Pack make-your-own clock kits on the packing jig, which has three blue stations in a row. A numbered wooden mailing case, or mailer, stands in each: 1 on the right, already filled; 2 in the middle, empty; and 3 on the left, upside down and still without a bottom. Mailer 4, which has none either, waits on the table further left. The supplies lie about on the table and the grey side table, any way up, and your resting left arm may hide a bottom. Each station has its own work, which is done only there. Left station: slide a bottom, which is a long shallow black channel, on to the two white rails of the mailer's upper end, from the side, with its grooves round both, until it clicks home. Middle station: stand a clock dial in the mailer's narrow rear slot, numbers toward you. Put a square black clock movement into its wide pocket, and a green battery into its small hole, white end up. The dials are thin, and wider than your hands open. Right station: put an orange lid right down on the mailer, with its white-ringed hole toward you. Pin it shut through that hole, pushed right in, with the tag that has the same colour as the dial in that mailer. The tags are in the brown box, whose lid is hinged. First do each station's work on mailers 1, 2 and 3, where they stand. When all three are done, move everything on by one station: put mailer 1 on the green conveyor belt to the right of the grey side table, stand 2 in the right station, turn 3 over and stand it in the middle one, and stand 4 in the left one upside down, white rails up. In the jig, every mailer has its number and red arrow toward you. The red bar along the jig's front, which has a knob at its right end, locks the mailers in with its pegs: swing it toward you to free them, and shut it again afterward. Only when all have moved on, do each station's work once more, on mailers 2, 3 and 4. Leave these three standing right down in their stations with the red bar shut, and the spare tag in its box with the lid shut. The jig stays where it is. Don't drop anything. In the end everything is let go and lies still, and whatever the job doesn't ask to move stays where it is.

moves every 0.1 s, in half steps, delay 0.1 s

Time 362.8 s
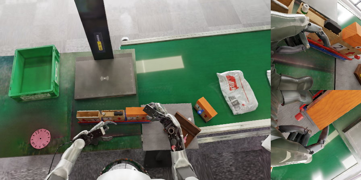C564 R517783346427569500500500600045e559772255 L462789317589537474469508405068e396766244

R498502500499500494490
R498502498501500494490
R500502498e514500500
R502506498e516500500
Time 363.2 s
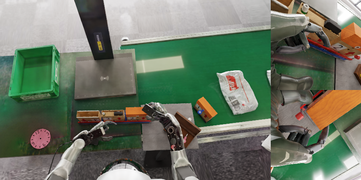C564 R516783346429571500500500600045e559772256 L462789317589537474469508405068e396766244

R504508500
R502506500
hold
hold
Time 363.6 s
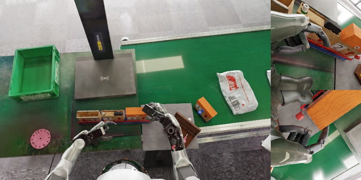C564 R517783346429571500500500600045e560772256 L462789317589537474469508405068e396766244

hold
R500506500
R500510500
R500510500
R500510498
R500508498
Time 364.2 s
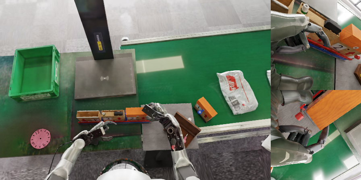C564 R517784346429571500500500600045e560772256 L462789317589537474469508405068e396766244

R500510498
R500512500
R500512498
R500508498
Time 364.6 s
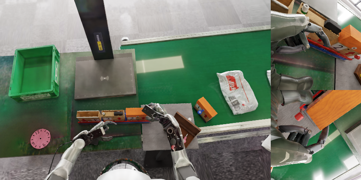C564 R517786346429571500500500600045e561772255 L462789317589537474469508405068e396766244

R498504498
hold
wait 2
R500502498500500500527
R500502498500500500527
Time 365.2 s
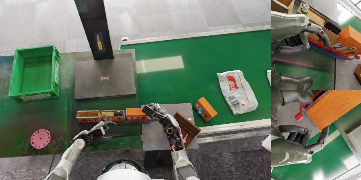C564 R517787346430571500500500600045e561772255 L462789317589537474469508405068e396766244

R500502500500500500522
R500500500500500500507
hold
hold
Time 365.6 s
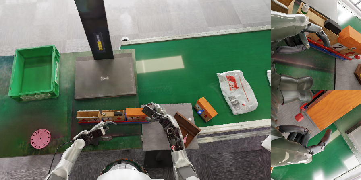C564 R517787346430571500500500600064e561772256 L462789317589537474469508405068e396766244

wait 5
R500478502501496494500e507496509
R500432502506488483500e521490528
R504392502515484474500e533482542
R508406501515488476500e528482537
R508456501509494487500e514490518
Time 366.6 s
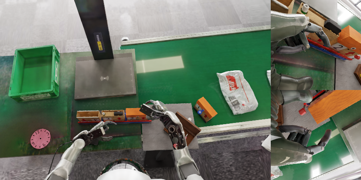C564 R516774345439579498492496600064e564770260 L462789317589537474469508405068e396766244

R504490504
hold
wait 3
R506504501504500496500e508500499
R518518500510498481500e526500497
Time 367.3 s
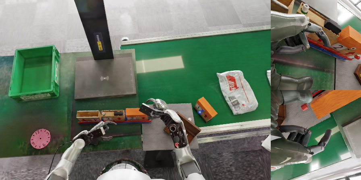C564 R517770345443582499490494599064e567769262 L462789317589537474469508405068e396766244

R532536496518494462500e550498496
R549552490526490447500e572496492
R565564484531482434500e589490488
R575578471532476426500e603482484
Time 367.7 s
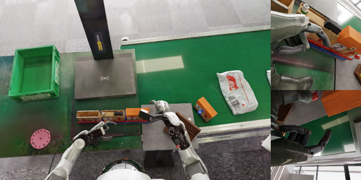C564 R524778344469594510480483596064e577768261 L462789317589537474469508405068e396766244

R584584460531468422500e608474479
R589588447525462423500e606466474
R589586437518458427500e599460472
R586580430513458436500e589456472
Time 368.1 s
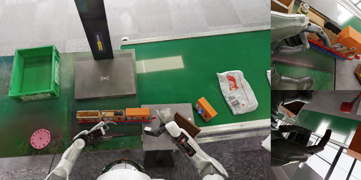C564 R541797334521592532443485581064e598762256 L462789317589537474469508405068e396766244

R581568430508462447500e575458473
R566552440501470460500e556464477
R542532461499482476500e533478486
R516512484499492492500e513490494
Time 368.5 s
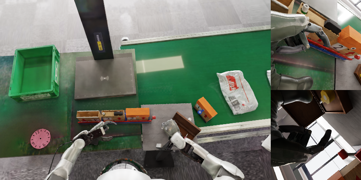C564 R553807324538583541426501567064e609756253 L462789317589537474469508405068e396766244

R501504494
hold
hold
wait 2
R498500498500500500475
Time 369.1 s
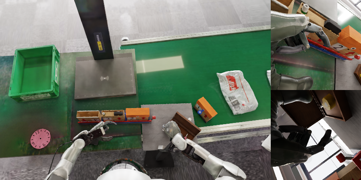C564 R554808323539582542424503565064e611755252 L462789317589537474469508405068e396766244

R500500498500500500475
R500500498500500500487
hold
hold
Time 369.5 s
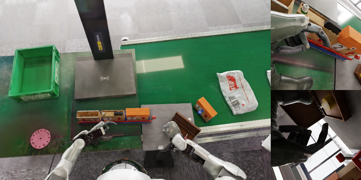C564 R554808323539582542424503565042e611755252 L462789317589537474469508405068e396766244

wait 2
R502506502500496500500
R504512504500490500500
R509516505500490498500
R509512507502492498500
R507510507502492500500e508484517
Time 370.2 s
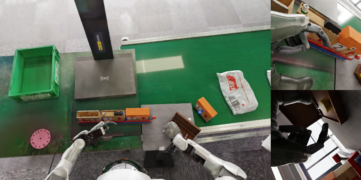C564 R555811323536582544420503560042e611754253 L462789317589537474469508405069e396766244

R507508507500492500500e508482519
R509500511
R505500507
R503506506
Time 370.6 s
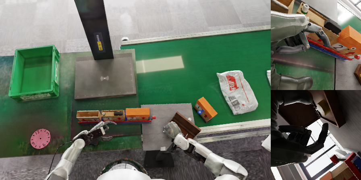C564 R556812323535582545418503557042e612753254 L462789317589537474469508405069e396766244

R503508506
R503508506
R503506506
R502508504
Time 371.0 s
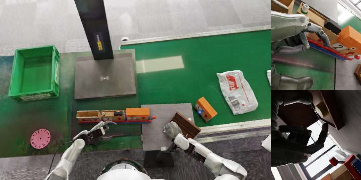C564 R557814324535582545418503558042e612753255 L462789317589537474469508405069e396766244

R500508504
R500508504e497496510
R500508504e499496510
R505504509
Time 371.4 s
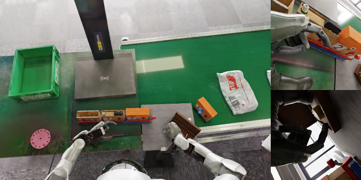C564 R556816324535582545418503557042e611753255 L462789317589537474469508405069e396766244

R505502507
R500502504502500500460
R500502504500500500460
R500500502500500500478
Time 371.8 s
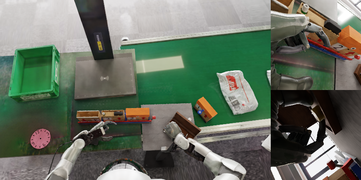C564 R557816324535582546418503557026e611753256 L462789317589537474469508405069e396766244

R500500502500500500478
R500500502500500500478
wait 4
R500488500
R500476500
R500466502
R500468504
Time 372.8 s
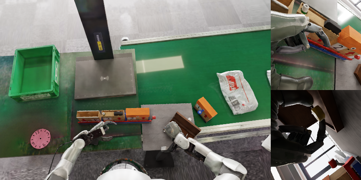C564 R557814324535582545418503557026e612752256 L462789317589537474469508405069e396766244

R500482502
R500492502
hold
hold
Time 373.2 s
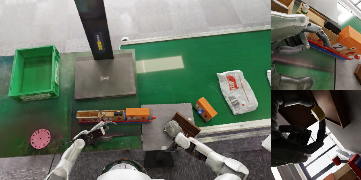C564 R557811325535582546418503557026e612751257 L462789317589537474469508405069e396766244

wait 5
R459498495500488500490e485510510
R371490483498462502490e451530530
R301478467498440502490e421544545
R327472468500448504490e426536539
R414482484502476504490e462516519
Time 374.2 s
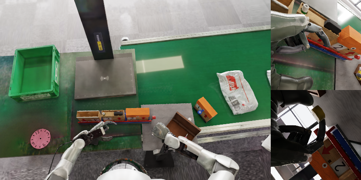C564 R533808321521582553406504533026e605756261 L462789317589537474469508405069e396766244

R477496497
hold
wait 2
R469486508498490500490e480498520
R401448530498470502490e439490563
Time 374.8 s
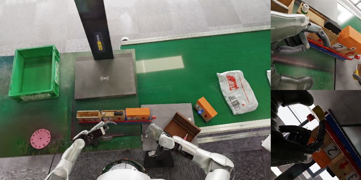C564 R525806319517582554403503526026e599757265 L462789317589537474469508405069e396766244

R350410544500454504490e404476596
R367410535504460502490e413470583
R432448518504480502490e454482542
R482488504
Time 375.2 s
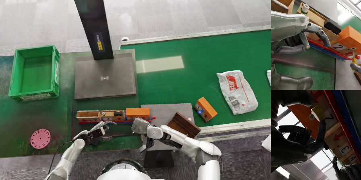C564 R502792326502582557400502501026e586754277 L462789317589537474469508405069e396766244

hold
hold
hold
R500500502
hold
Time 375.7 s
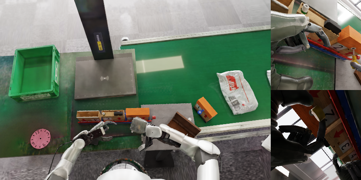C564 R502792326502582557400502500026e585753279 L462789317589537474469508405069e396766244

R499498506
R499498510e502484514
R499498510e502484514
R502496514
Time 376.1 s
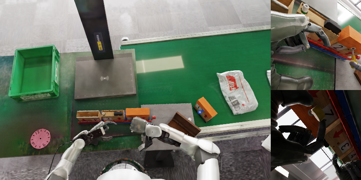C564 R502793326501583556400502500026e585752280 L462789317589537474469508405069e396766244

R501498512
R499500508
R498500504
hold
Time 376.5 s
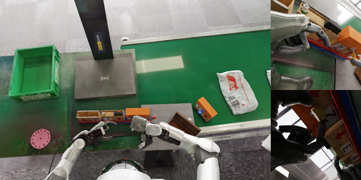C564 R502793328502582557400502500026e584751281 L462789317589537474469508405069e396766244

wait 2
R499498506
R499500508
R499500510
R501500510502498500490
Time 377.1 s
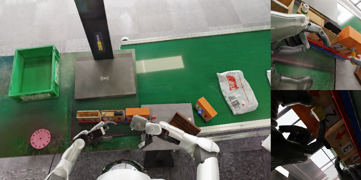C564 R502793330502582557400502500026e584751281 L462789317589537474469508405069e396766244

R501500510
R499500510
R499500506
R499500508
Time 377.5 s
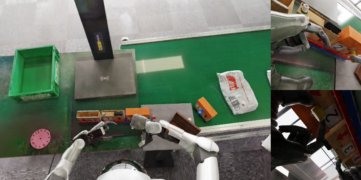C564 R502793331501582557400502499026e583750282 L462789317589537474469508405069e396766244

R501500508
R499500510
R499500510
R501500508
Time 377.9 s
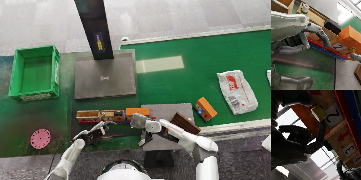C564 R502793333501582557400502499026e582750282 L462789317589537474469508405069e396766244

R500500504
hold
hold
hold
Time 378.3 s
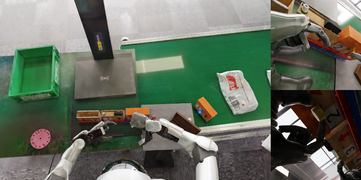C564 R502793334501582557400502499026e582750283 L462789317589537474469508405069e396766244

R500500502500500502527
R500500502500500502527
R500500500500500500521
R500500498500500500506
hold
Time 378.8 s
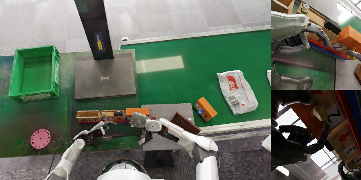C564 R502793334501582557400502499044e582750283 L462789317589537474469508405069e396766244

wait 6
R501500488
R501500476
R503502470
R503502470
